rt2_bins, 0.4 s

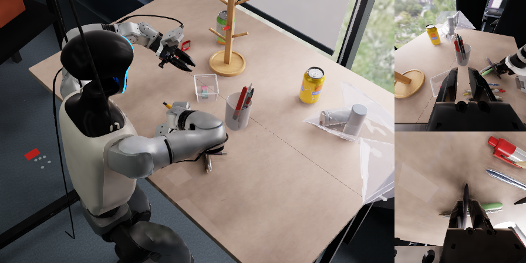R 232 -27 13, 9 -9 -99, 68 73 -1, 9. L 346 134 169, 46 -78 -42, -86 -51 1, 19. Camera -222 -687 1069, 37 52 -77, 81 -58 0

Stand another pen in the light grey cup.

0 130 125 158 140 130 118 255 128 128 128 128 128 128 195
